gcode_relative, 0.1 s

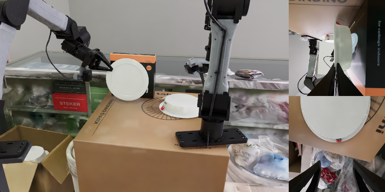R 224 -384 80, -1 6 -100, 100 9 0, 65. L 318 -16 132, -27 -84 -47, 96 -27 -7, 4. Camera -573 -47 375, 92 -11 -38, -12 -99 0

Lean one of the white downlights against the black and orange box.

T1 G91 G1 X0.0 Y0.0 Z0.0 A0.0 B0.0 C0.0 S65.4
T2 G91 G1 X0.4 Y0.2 Z0.1 A0.0 B0.0 C0.0 S0.0
